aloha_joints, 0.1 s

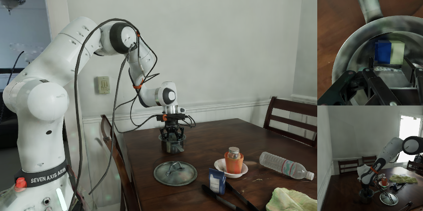R joints 5 43 1 -100 -13 136 -15, 627 31 41, -11 -17 -98, -52 85 -9, 49. Camera -127 -606 482, 70 68 -21, 69 -72 -4
[0.080, 0.744, 0.020, -1.737, -0.232, 2.365, -0.259, 0.55]

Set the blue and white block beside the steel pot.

[0.088, 0.751, 0.012, -1.742, -0.232, 2.378, -0.236, 0.56]
